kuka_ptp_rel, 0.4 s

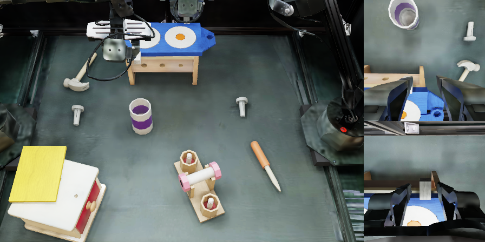R joints -40 37 -38 1 90 -128, 333 -53 148, 0 0 -100, 0 -100 0, 38. L joints 22 7 5 1 80 109, 154 117 170, 1 3 -100, -3 100 3, 37. Camera -500 -11 857, 55 -3 -84, -2 -100 2

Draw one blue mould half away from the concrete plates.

R: GRIP(37.8)
L: PTP_REL {A1 1.68, A2 5.21, A3 -4.84, A4 -0.02, A5 0.03, A6 1.49}
L: GRIP(38.1)
